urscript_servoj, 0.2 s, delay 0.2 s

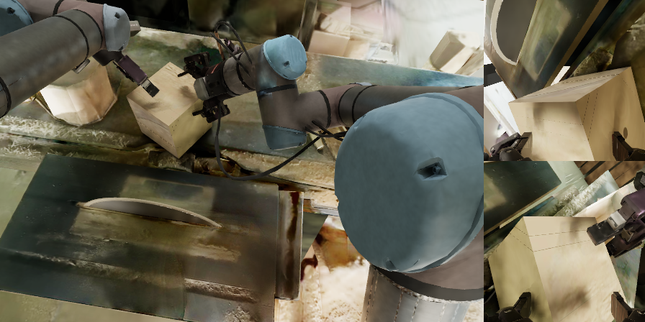R joints 100 -61 107 -170 -57 79, 626 40 130, 37 61 -70, 72 29 63, 88. L joints 75 -50 74 -98 -133 49, 639 124 127, -37 -61 -70, 71 31 -64, 88. Camera 77 -4 760, 49 -9 -87, -10 -99 5
servoj([1.7421, -1.0616, 1.8743, -2.9730, -0.9914, 1.3820]) # right
rq_move(0) # right
servoj([1.3036, -0.8736, 1.2912, -1.7168, -2.3192, 0.8566]) # left
rq_move(0) # left

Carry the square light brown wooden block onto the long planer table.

servoj([1.7406, -1.0548, 1.8745, -2.9906, -0.9818, 1.3784]) # right
servoj([1.2945, -0.8666, 1.2922, -1.7234, -2.3307, 0.8548]) # left
